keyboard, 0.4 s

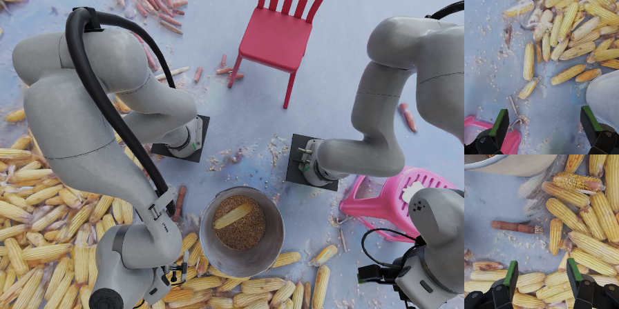R -232 807 -167, 4 99 10, -5 10 -99, 65. L 389 642 -221, -10 89 -44, -98 -1 20, 91. Camera 1145, 0 98 20, 100 0 0

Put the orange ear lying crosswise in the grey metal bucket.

R> a25 f53 s7 k1 e2
